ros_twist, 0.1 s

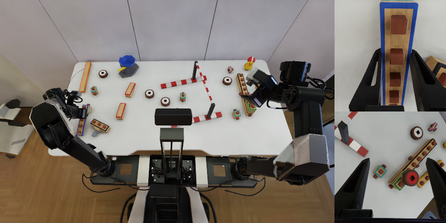R 240 -290 279, 63 32 -71, 71 -62 34, 68. L 237 458 45, 36 -2 -93, -8 -100 0, 31. Camera -173 1 859, 47 3 -88, 3 -100 -2

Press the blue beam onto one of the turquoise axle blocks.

right_twist: {linear: {x: 0.000, y: 0.000, z: 0.000}, angular: {x: 0.00, y: 0.00, z: 0.00}}
right_gripper: {position: 0.068}
left_twist: {linear: {x: -0.009, y: -0.002, z: -0.006}, angular: {x: -0.03, y: 0.03, z: 0.01}}
left_gripper: {position: 0.000}
